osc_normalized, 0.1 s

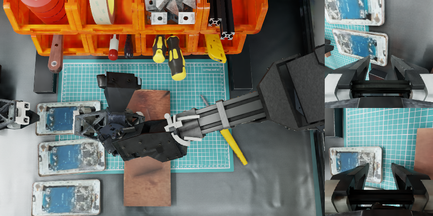R -47 115 39, 40 37 -84, 3 -92 -39, 42. L -57 288 47, 1 -43 -90, -2 90 -43, 40. Camera -151 -9 689, 18 -4 -98, -2 -100 3

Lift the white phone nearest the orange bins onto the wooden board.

[-0.001, 0.003, -0.007, 0.000, 0.000, 0.000, -0.49, -0.002, -0.002, -0.004, 0.000, 0.000, 0.000, -0.39]
